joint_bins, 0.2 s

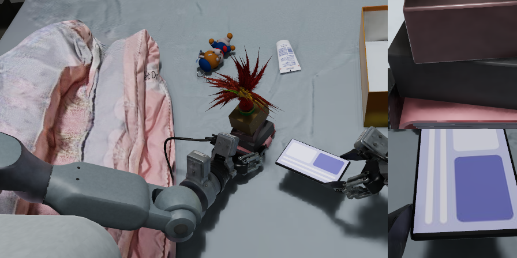R joints -99 -6 55 106 67 -15 -43, 463 -240 96, 38 69 -62, 87 -49 -1, 72. L joints 150 67 -81 -102 -102 -24 -46, 610 -61 10, 84 -40 -36, -43 -90 0, 74. Camera -18 -202 850, 60 26 -76, 13 -96 -23

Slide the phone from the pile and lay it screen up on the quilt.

153 155 141 146 110 88 109 138 128 128 128 128 128 128 127 255
